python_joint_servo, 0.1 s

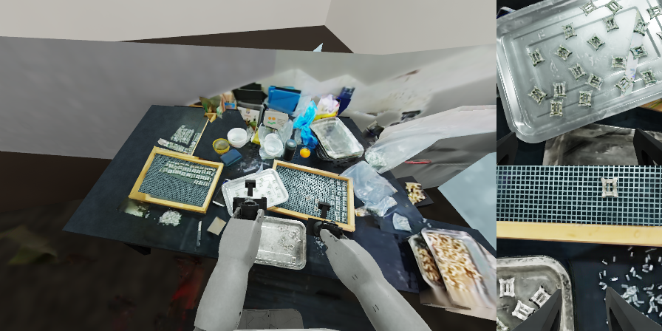R joints 10 -22 19 94 -57 -37 -40, 468 -230 80, 47 -5 -88, -23 -97 -7, 34. L joints -3 -4 -17 -89 14 50 -23, 547 45 137, 56 -3 -83, -4 -100 0, 89. Torso joints -100. Base. Camera 160 62 943, 59 -1 -81, -1 -100 1
right.servo_j([0.168, -0.388, 0.334, 1.640, -0.996, -0.654, -0.701])
right.gripper.move(0.034)
left.servo_j([-0.056, -0.065, -0.294, -1.547, 0.249, 0.873, -0.399])
left.gripper.move(0.089)
torso.move(-0.100)
base.move(0.000, 0.000, 0.000)

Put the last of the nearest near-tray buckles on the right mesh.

right.servo_j([0.259, -0.381, 0.353, 1.728, -0.991, -0.607, -0.753])
right.gripper.move(0.035)
